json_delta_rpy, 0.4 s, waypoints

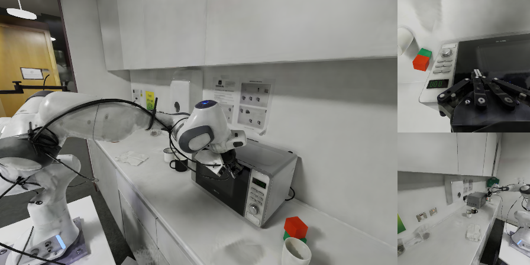R 601 -460 204, 47 -8 -88, 13 99 -3, 0. Camera 97 -789 571, 64 71 -31, 75 -66 3

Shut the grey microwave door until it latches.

{"arm": {"position": {"x": 29.7, "y": 2.9, "z": -1.2}, "rotation": {"roll": 1.8, "pitch": -1.2, "yaw": 0.3}}}
